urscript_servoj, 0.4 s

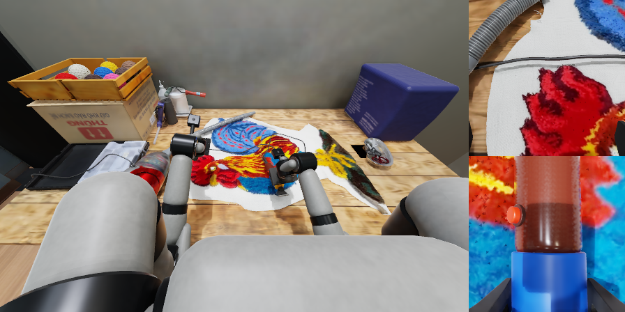R joints 11 8 -11 -126 10 88 9, 481 -128 59, 42 6 -91, 19 -98 2, 44. L joints 7 11 -2 -136 -5 77 -2, 564 230 189, 76 13 -64, 0 -98 -19, 89. Torso joints 630. Base. Camera 66 59 627, 70 0 -71, 0 -100 0
servoj([0.1916, 0.1439, -0.1977, -2.2023, 0.1751, 1.5282, 0.1592]) # right
rq_move(131) # right
servoj([0.1161, 0.1835, -0.0304, -2.3661, -0.0949, 1.3423, -0.0279]) # left
rq_move(2) # left
set_torso([0.630])
set_base([0.000, 0.000, 0.0000])

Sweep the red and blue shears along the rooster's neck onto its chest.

servoj([0.2263, 0.1534, -0.1932, -2.2453, 0.0523, 1.5199, 0.0329]) # right
rq_move(255) # right
set_base([0.000, 0.000, -0.0005])
